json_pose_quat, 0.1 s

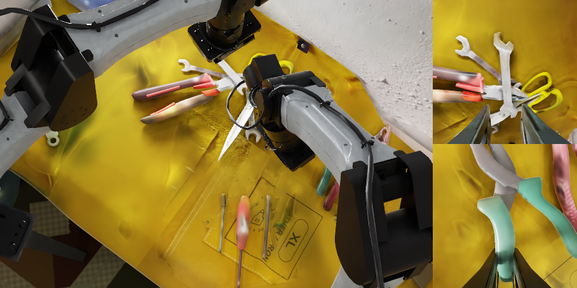R 298 -192 23, 8 -43 -90, -63 -72 29, 16. L 406 0 105, 13 -10 -99, 78 -60 17, 31. Camera 2 -3 845, 30 -5 -95, 30 -94 14
{"right": {"position": [0.298, -0.192, 0.023], "rotation": [0.197, 0.922, -0.316, 0.109], "gripper": 0.016}, "left": {"position": [0.406, 0.000, 0.105], "rotation": [0.076, 0.894, 0.440, 0.037], "gripper": 0.031}}

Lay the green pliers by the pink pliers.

{"right": {"gripper": 0.000}, "left": {"position": [0.407, 0.001, 0.102], "rotation": [0.076, 0.894, 0.441, 0.036], "gripper": 0.032}}
